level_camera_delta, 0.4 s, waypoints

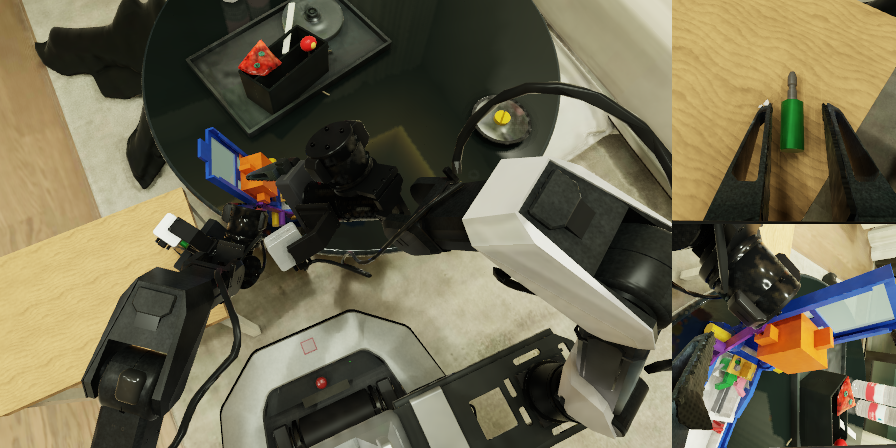R -92 550 229, -80 56 19, -41 -76 50, 100. L -290 732 232, -76 49 42, 50 4 87, 30. Camera 742, 0 94 34, 100 0 0

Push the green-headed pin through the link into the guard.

R500500500500500500501 L500500500500500500501
